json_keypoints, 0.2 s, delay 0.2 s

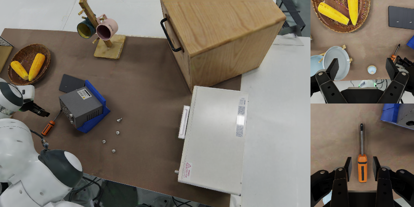R 413 186 100, -2 -1 -100, -35 -94 2, 38. L 560 380 351, 2 2 -100, -8 -100 -3, 88. Camera 254 -572 924, 31 24 -92, 20 -96 -18
{"right": {"points": [415.4, 187.4, 220.2, 422.8, 213.3, 99.7, 402.4, 159.2, 100.7]}, "left": {"points": [557.1, 377.0, 471.0, 555.6, 326.3, 349.7, 563.6, 433.5, 352.5]}}

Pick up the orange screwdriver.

{"right": {"points": [412.2, 186.8, 189.4, 421.7, 213.3, 69.2, 401.7, 159.2, 69.5]}}
